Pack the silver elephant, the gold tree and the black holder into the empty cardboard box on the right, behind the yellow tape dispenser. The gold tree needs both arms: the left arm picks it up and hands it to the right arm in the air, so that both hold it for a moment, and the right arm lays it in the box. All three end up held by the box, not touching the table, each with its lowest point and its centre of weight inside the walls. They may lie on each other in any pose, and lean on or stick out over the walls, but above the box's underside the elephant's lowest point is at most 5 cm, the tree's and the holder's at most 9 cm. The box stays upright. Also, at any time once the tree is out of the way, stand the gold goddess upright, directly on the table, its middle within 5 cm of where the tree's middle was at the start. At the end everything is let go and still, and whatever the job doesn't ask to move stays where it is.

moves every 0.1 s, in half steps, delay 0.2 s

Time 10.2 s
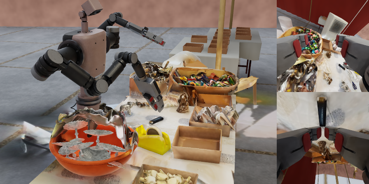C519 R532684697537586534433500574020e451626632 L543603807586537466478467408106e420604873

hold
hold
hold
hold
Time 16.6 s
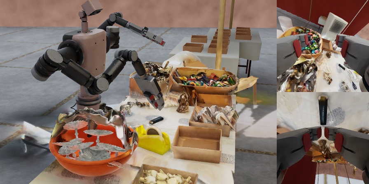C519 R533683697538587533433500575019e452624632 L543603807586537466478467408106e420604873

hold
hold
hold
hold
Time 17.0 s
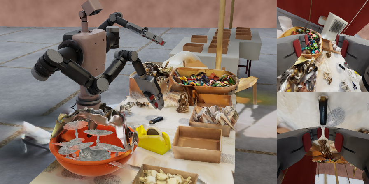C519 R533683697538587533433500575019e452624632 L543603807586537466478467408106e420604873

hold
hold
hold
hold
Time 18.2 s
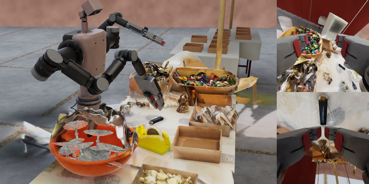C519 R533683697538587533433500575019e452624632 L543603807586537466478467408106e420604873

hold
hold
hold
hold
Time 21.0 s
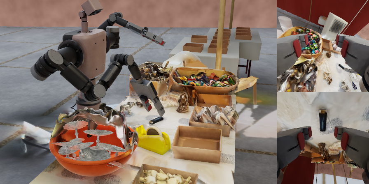C519 R526687691537586535431500572088e448631625 L543603807586537466478467408106e420604873

R496502497498500501518
R496502497498500501518
R497502499500498500506
R496502497
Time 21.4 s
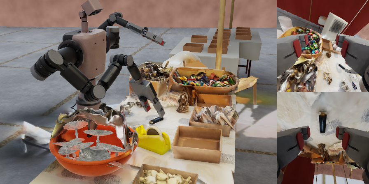C519 R525688690536587534431500572106e448632625 L543603807586537466478467408106e420604873

R498502497e495510507
R498502497e494510510
R496502500
R496502497
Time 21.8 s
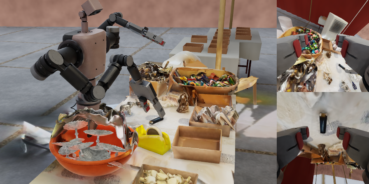C519 R525688689536587534431500572106e447632625 L543603807586537466478467408106e420604873

R496502497
R496502497
R499502498
hold
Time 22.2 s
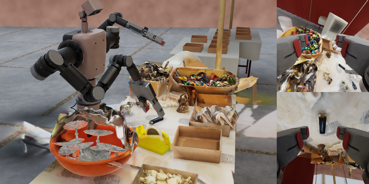C519 R524688689536587535430500572106e447633625 L543603807586537466478467408106e420604873

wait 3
R504510503500498500490
R507522505500498500490
R507526505500500500491
R507526505500500500489
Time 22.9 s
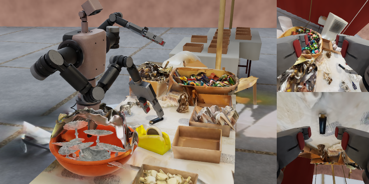C519 R525690690536587535430500571096e446634625 L543603807586537466478467408106e420604873

R507526505500498500489
R508526507500498500488
R507524508500500500490
R508524510500500500491
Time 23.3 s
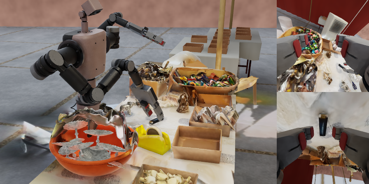C519 R527696691536587535429500571075e445635626 L543603807586537466478467408106e420604873

R507520508500500500492
R506514506500500500493
R503512505e497504515
R503510505e497504515
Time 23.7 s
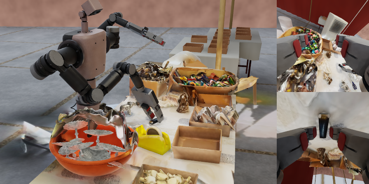C519 R528700692536587535430500571059e445636627 L543603807586537466478467408106e420604873

R500500500
R500500500500500500500
R498494497
R497492495
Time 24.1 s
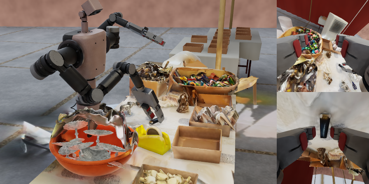C519 R529700691536587534430501571058e445636627 L543603807586537466478467408106e420604873

R497488495501500502540
R492484493501500502540
R493480492502500499521
R493480492500500500508
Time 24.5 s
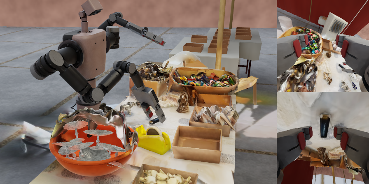C519 R528697690536587535429501571098e445636627 L543603807586537466478467408106e420604873

R493482492
R493480492
R493480492
R493480492
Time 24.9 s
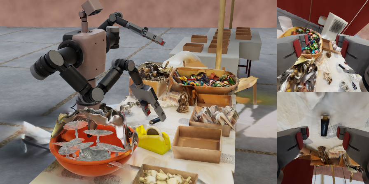C519 R526693689536587535429501571106e446635625 L543603807586537466478467408106e420604873

R497488495
hold
hold
hold
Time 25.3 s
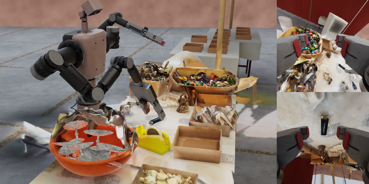C519 R525690688536587535429501571106e446634625 L543603807586537466478467408106e420604873

R501508506499502503487
R505514513497502504487
R506510510497500504500
R506508510497500504487
R506510510497500504487
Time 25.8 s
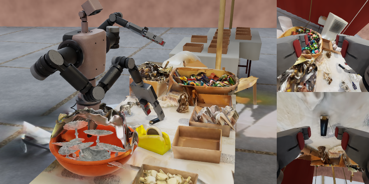C519 R526692689534588533430500572093e447633627 L543603807586537466478467408106e420604873

R503510510497500504500
R502508508
R504506507498500501486
R504508503498500501486
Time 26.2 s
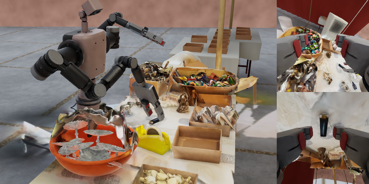C519 R527694691532589532431499572081e449630629 L543603807586537466478467408106e420604873

R503508505
R502508503
R502508503
R502506503
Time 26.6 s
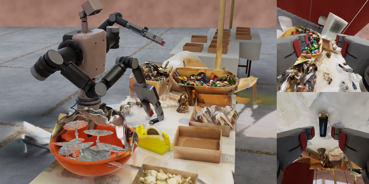C519 R528696692532590531431500572065e449630631 L543603807586537466478467408106e420604873

R502506503498500501494
R501506502498500501494
R501504502
R503504501
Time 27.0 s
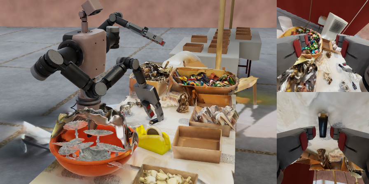C519 R528697692531590530431500572061e449630631 L543603807586537466478467408106e420604873

R501504502
R501504502
hold
R501504502
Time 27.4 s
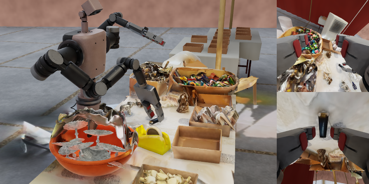C519 R528698692531590530431500572060e449629632 L543603807586537466478467408106e420604873

R501504502
R501504502
R501504502
R501504502
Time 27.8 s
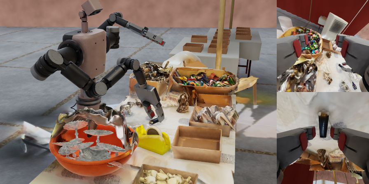C519 R529698693531590530431500572060e449629632 L543603807586537466478467408106e420604873

R501504502
R501504502
R500504500
hold
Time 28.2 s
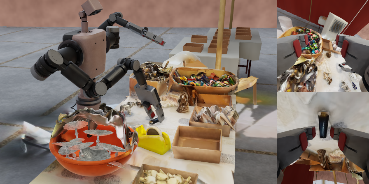C519 R529699693531590530431500572060e449629632 L543603807586537466478467408106e420604873

hold
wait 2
R501502502
R503502501
R502504499
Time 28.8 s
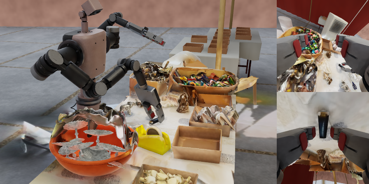C519 R529700693531590530431500572060e449630632 L543603807586537466478467408106e420604873

R500504500
hold
hold
hold
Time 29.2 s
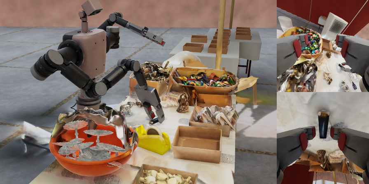C519 R529700693531590531431500572060e449630632 L543603807586537466478467408106e420604873

hold
R500502500
R500504500
R500504500
R500504500
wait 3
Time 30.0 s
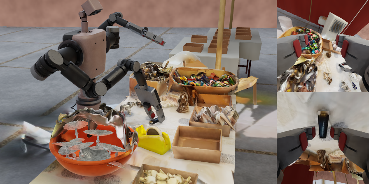C519 R530700694532590531430500572060e449630632 L543603807586537466478467408106e420604873

hold
R499498498499498498500
R499494498
R500494500500500500492
R500494500500500500493
R500496500500500500485
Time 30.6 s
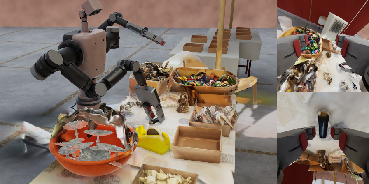C519 R529700693532590530430501571053e449630632 L543603807586537466478467408106e420604873

R500500500500500500486
R500500500500500500495
hold
hold
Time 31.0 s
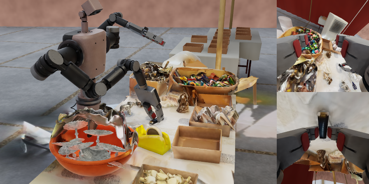C519 R529700693532590530430501571035e449630632 L543603807586537466478467408106e420604873

R500502500
R500502500500500500495
R500502500500500500492
hold
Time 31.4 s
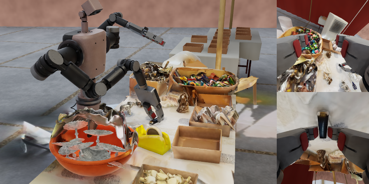C519 R529700693532590530430501571028e449630632 L543603807586537466478467408106e420604873

hold
R500502500500500500495
R500502500500500500495
hold
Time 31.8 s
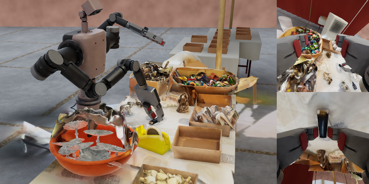C519 R529700693532590530430501571018e449630632 L543603807586537466478467408106e420604873

hold
hold
hold
hold
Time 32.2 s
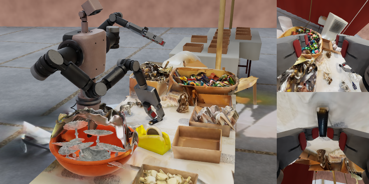C519 R530700693532590531430501571019e449630632 L543603807586537466478467408106e420604873

hold
hold
R500502500
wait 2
R500490500
R500478500
R500474500
R501472502
R501472502
R500474500
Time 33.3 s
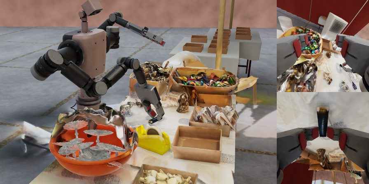C519 R529696693532590530430501571019e450628632 L543603807586537466478467408106e420604873

R502474499e511476491
R503474501e511474491
R503472496
R500472500
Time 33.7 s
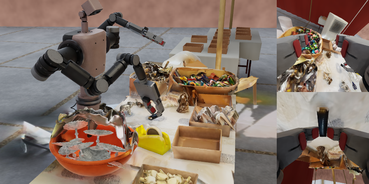C519 R529690693532590531430501571019e451625632 L543603807586537466478467408106e420604873

R501472502
R501474502
R502474499
R500472500e510472492
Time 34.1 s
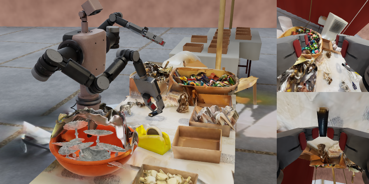C519 R529685693532590530430501571019e453621631 L543603807586537466478467408106e420604873

R500472500e509472491
R501474497
R503484501
R502496499
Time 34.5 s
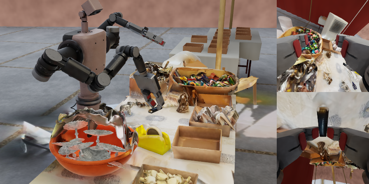C519 R529679693532590530430501571019e454617630 L543603807586537466478467408106e420604873

hold
hold
R523498483500510500500e502496499
R580496430502536495500e501492490
R640490358505566488500e500494475
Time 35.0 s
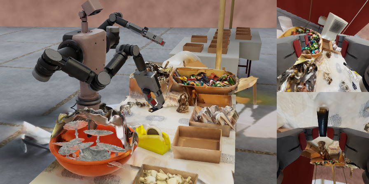C519 R531679691532590529432501573019e455616629 L543603807586537466478467408106e420604873

R670484288506584483500e499492466
R665476241505590476500e499492462
R638468217503588473500e496490461
R597466235502574474500e497490465
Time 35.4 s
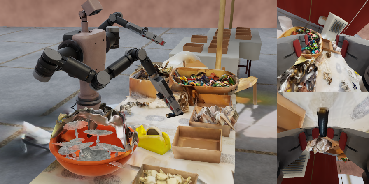C519 R564675650556583507484502599019e455614625 L543603807586537466478467408106e420604873

R556470288500556479500e497490474
R525482372500532488500e498492485
R509492451500512496500e499494494
R502498492
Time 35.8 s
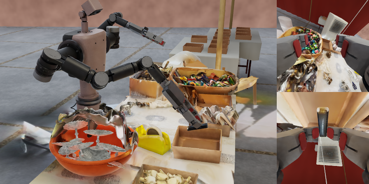C519 R578669605565574481527501596019e454612619 L543603807586537466478467408106e420604873

hold
hold
hold
hold
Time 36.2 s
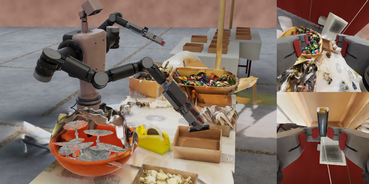C519 R579669605565573481528500596019e454612618 L543603807586537466478467408106e420604873

R500512500
R500524500
R500516500
R499518498
R499524498
R498518501
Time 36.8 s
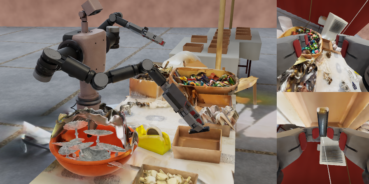C519 R579672605566573481528500596019e454614619 L543603807586537466478467408106e420604873

R500518500
R500524500
R498518501
R500518500
